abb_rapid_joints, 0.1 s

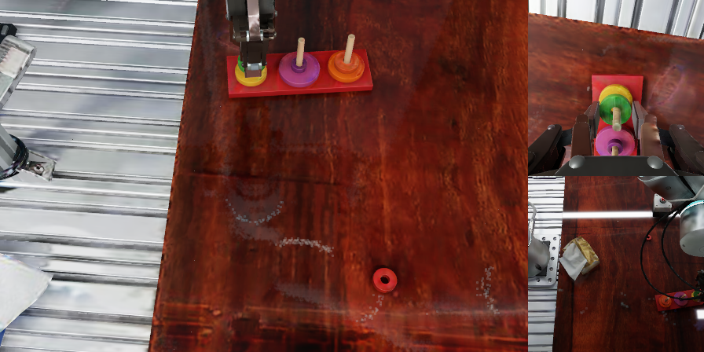R joints -2 -39 -3 98 2 47 -15, 641 -158 47, 0 0 -100, 17 -99 0, 35. Camera 595 264 557, 3 -45 -89, -100 -8 1
MoveAbsJ [-2.1,-39.2,-2.7,97.9,2.2,47.0,-15.2], vmax, fine, tool0;
g_MoveTo 34.8;

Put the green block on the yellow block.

MoveAbsJ [-2.2,-39.6,-2.6,97.9,2.4,47.3,-15.4], vmax, fine, tool0;
g_MoveTo 0.0;
